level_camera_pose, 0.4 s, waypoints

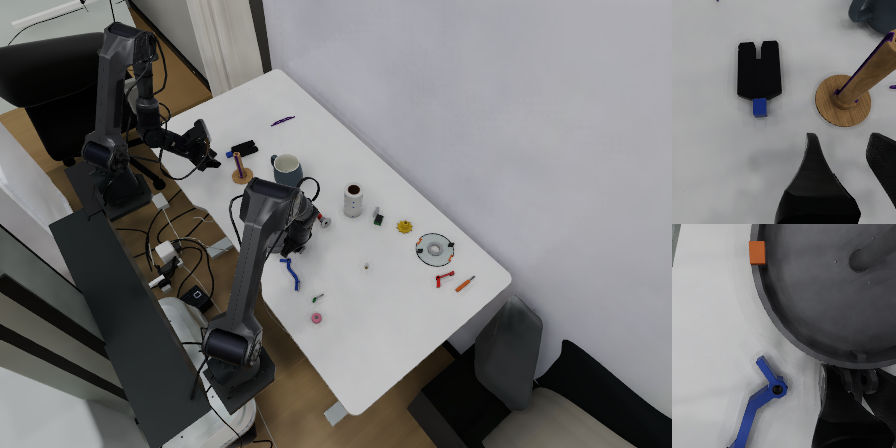R -114 1079 630, -16 98 12, 54 -2 84, 22. L -380 1013 906, 57 78 26, 42 0 -91, 38. Camera 1095, 0 84 55, 100 0 0
R472770407484598512554498584022 L405753476557578526542500409038

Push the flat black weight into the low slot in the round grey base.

R471770407485598512553498584000 L397760493554578532550501413040
